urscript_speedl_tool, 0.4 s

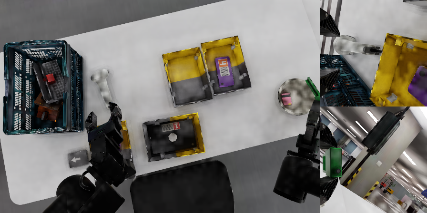R 523 725 91, 26 -12 96, 65 75 -8, 50. L -194 720 71, -28 72 63, -88 6 -47, 58. Camera 853, -1 99 12, 100 1 0

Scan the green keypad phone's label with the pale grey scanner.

speedl(in_tool([0.001, 0.002, -0.002, -0.01, 0.00, 0.00]), a=5) # right
rq_move(235) # right
speedl(in_tool([0.023, -0.010, 0.031, 0.07, -0.09, 0.15]), a=5) # left
rq_move(104) # left
